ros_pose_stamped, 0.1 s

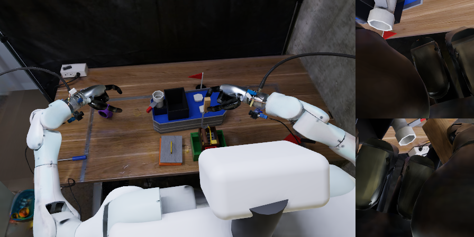R 407 -35 329, -4 90 -43, -100 -2 5, 14, tips 38 -145 240, 38 -169 240, 32 -137 143, 51 -142 133, 63 -144 118. L 521 310 259, 1 -63 -78, 100 2 0, 81, tips -52 121 237, -54 216 236, -17 148 143, 1 155 132, 19 160 122. Camera -149 142 1039, 58 -7 -81, -12 -99 0
right_pose: {position: {x: 0.4072, y: -0.0346, z: 0.3289}, orientation: {x: -0.594, y: 0.600, z: 0.397, w: 0.359}}
right_gripper: {position: 0.0145}
right_thumb: {thumb_x: 0.0378, thumb_y: -0.1450, thumb_z: 0.2399}
right_index: {index_x: 0.0383, index_y: -0.1686, index_z: 0.2404}
right_middle: {middle_x: 0.0316, middle_y: -0.1372, middle_z: 0.1434}
right_ring: {ring_x: 0.0508, ring_y: -0.1415, ring_z: 0.1326}
right_little: {little_x: 0.0626, little_y: -0.1437, little_z: 0.1184}
left_pose: {position: {x: 0.5210, y: 0.3098, z: 0.2586}, orientation: {x: 0.658, y: 0.675, z: -0.235, w: 0.238}}
left_gripper: {position: 0.0813}
left_thumb: {thumb_x: -0.0520, thumb_y: 0.1211, thumb_z: 0.2367}
left_index: {index_x: -0.0542, index_y: 0.2164, index_z: 0.2359}
left_middle: {middle_x: -0.0171, middle_y: 0.1483, middle_z: 0.1432}
left_ring: {ring_x: 0.0009, ring_y: 0.1553, ring_z: 0.1318}
left_little: {little_x: 0.0188, little_y: 0.1602, little_z: 0.1218}

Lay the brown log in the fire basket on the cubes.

right_pose: {position: {x: 0.4074, y: -0.0348, z: 0.3289}, orientation: {x: -0.595, y: 0.600, z: 0.397, w: 0.359}}
right_gripper: {position: 0.0000}
right_thumb: {thumb_x: 0.0380, thumb_y: -0.1447, thumb_z: 0.2400}
right_index: {index_x: 0.0384, index_y: -0.1684, index_z: 0.2403}
right_little: {little_x: 0.0625, little_y: -0.1438, little_z: 0.1183}
left_pose: {position: {x: 0.5239, y: 0.3187, z: 0.2606}, orientation: {x: 0.659, y: 0.675, z: -0.234, w: 0.236}}
left_gripper: {position: 0.0841}
left_thumb: {thumb_x: -0.0519, thumb_y: 0.1213, thumb_z: 0.2367}
left_index: {index_x: -0.0539, index_y: 0.2156, index_z: 0.2360}
